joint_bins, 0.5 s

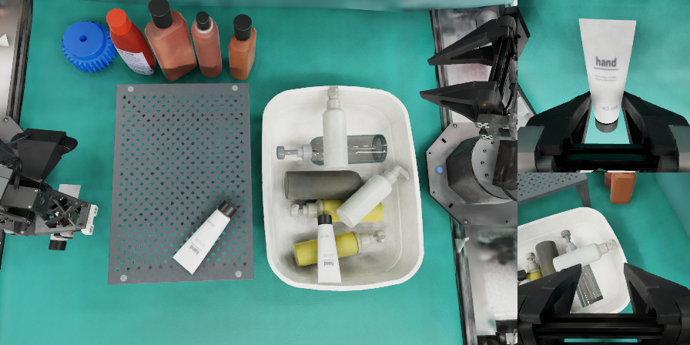R joints -18 -59 48 -3 54 3, 79 -261 276, 27 68 -68, 94 -35 1, 45. L joints -19 -18 60 -16 49 -94, -106 305 54, -20 7 -98, -7 -100 -6, 27. Camera -127 -8 691, 18 -5 -98, 0 -100 5

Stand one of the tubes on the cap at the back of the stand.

128 128 128 128 128 128 177 105 108 114 195 173 88 1
